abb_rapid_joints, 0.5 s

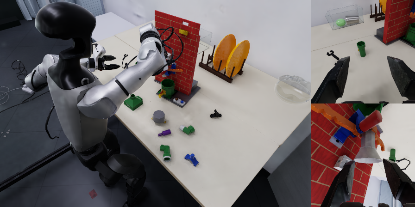R joints -119 -28 88 28 -89 -60 -7, 378 39 180, 46 31 -83, -83 48 -28, 43. L joints 26 44 22 -40 -39 22 -8, 262 231 120, 95 -19 -26, -23 -96 -14, 59. Camera -118 -534 683, 44 54 -72, 77 -64 0
T_ROB_R: MoveAbsJ [-118.9,-28.3,88.1,27.6,-88.8,-59.9,-7.4], vmax, fine, tool0;
T_ROB_R: g_MoveTo 42.5;
T_ROB_L: MoveAbsJ [26.0,43.6,22.2,-39.6,-39.2,22.4,-8.0], vmax, fine, tool0;
T_ROB_L: g_MoveTo 58.7;

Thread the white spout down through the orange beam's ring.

T_ROB_R: MoveAbsJ [-116.3,-29.6,88.4,25.0,-89.0,-57.8,-5.2], vmax, fine, tool0;
T_ROB_R: g_MoveTo 0.2;
T_ROB_L: g_MoveTo 59.5;
